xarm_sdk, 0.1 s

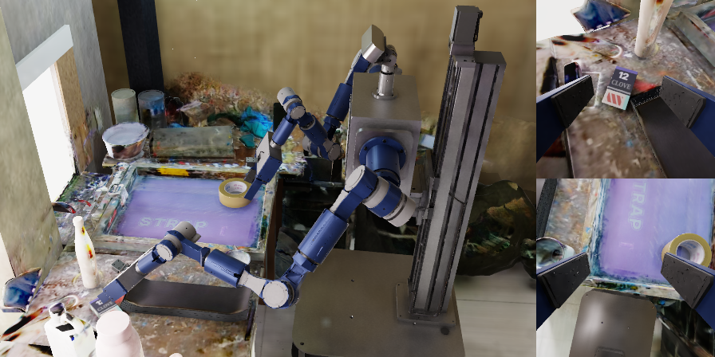R 384 1 298, 46 8 -88, 18 -98 0, 85. L 685 415 223, 63 -25 -74, -38 -92 -1, 83. Camera 110 1492 1367, 12 -82 -56, -99 -14 0
right.set_servo_cartesian([383.7, 0.8, 297.7, 180.0, -28.0, 10.2])
right.set_gripper_position(844)
left.set_servo_cartesian([685.0, 415.1, 222.5, -179.0, -42.4, -23.3])
left.set_gripper_position(819)

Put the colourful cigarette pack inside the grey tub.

right.set_servo_cartesian([383.6, 0.9, 297.8, 180.0, -28.0, 10.2])
right.set_gripper_position(846)
left.set_servo_cartesian([693.8, 414.2, 221.9, -179.4, -41.6, -23.9])
left.set_gripper_position(798)
